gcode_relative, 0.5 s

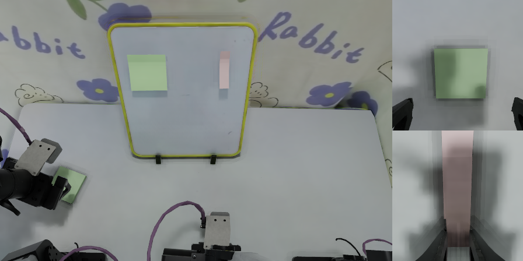R 33 -34 19, 11 0 -99, -1 -100 0, 18. L 184 352 85, 24 -9 -97, -32 -95 0, 89. Camera 53 7 728, 38 1 -92, 2 -100 0

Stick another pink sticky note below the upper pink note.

T1 G91 G1 X21.8 Y-1.3 Z57.3 A0.0 B-5.5 C0.5 S16.4
T2 G91 G1 X0.0 Y0.0 Z0.0 A0.0 B0.0 C0.0 S89.6
